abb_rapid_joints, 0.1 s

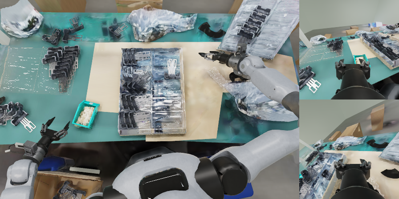R joints -130 -14 66 80 115 -13 -24, 587 -461 140, 73 34 -60, 9 -91 -41, 89. L joints 135 -23 -80 -111 -57 7 23, 421 386 152, 73 -43 -54, -52 -85 -4, 80. Camera 107 11 1148, 28 -8 -96, -28 -96 0
T_ROB_R: MoveAbsJ [-130.1,-14.0,65.5,80.0,115.2,-12.7,-23.7], vmax, fine, tool0;
T_ROB_R: g_MoveTo 89.2;
T_ROB_L: MoveAbsJ [134.9,-23.3,-79.6,-111.4,-57.3,7.0,23.1], vmax, fine, tool0;
T_ROB_L: g_MoveTo 80.1;

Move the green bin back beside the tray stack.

T_ROB_R: g_MoveTo 89.4;
T_ROB_L: MoveAbsJ [135.1,-25.1,-81.5,-110.3,-57.0,5.9,26.1], vmax, fine, tool0;
T_ROB_L: g_MoveTo 89.8;
